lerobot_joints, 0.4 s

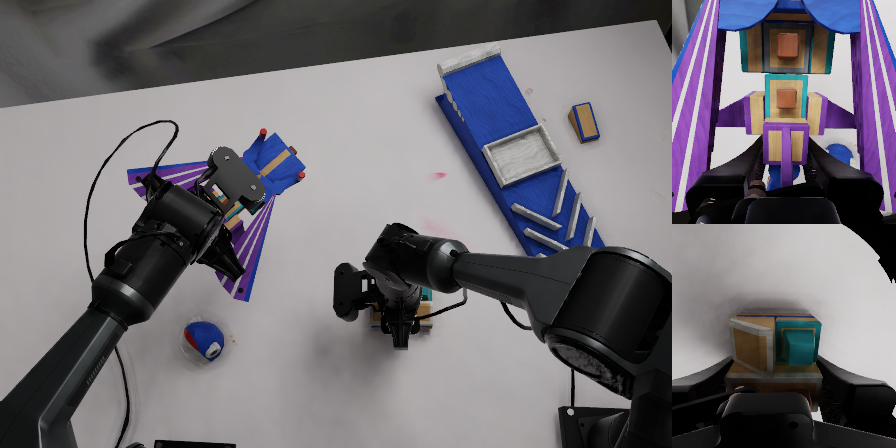R joints 50 112 -66 -3 49 -32, 223 -36 22, -2 -3 -100, 99 -11 -1, 63. L joints -22 84 -66 24 65 15, 306 222 211, 40 20 -89, -70 -57 -44, 31. Camera -4 -1 843, 42 6 -91, -8 -99 -10
{"right_j1.pos": 49.6, "right_j2.pos": 111.7, "right_j3.pos": -66.1, "right_j4.pos": -2.6, "right_j5.pos": 49.0, "right_j6.pos": -32.1, "right_grip.pos": 63, "left_j1.pos": -22.3, "left_j2.pos": 84.0, "left_j3.pos": -65.8, "left_j4.pos": 23.7, "left_j5.pos": 64.9, "left_j6.pos": 15.0, "left_grip.pos": 31}

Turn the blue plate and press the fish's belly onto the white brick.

{"right_j1.pos": 49.8, "right_j2.pos": 109.3, "right_j3.pos": -68.8, "right_j4.pos": -2.4, "right_j5.pos": 53.3, "right_j6.pos": -27.3, "right_grip.pos": 22, "left_j1.pos": -13.8, "left_j2.pos": 82.1, "left_j3.pos": -64.9, "left_j4.pos": 21.7, "left_j5.pos": 65.5, "left_j6.pos": 15.6, "left_grip.pos": 0}
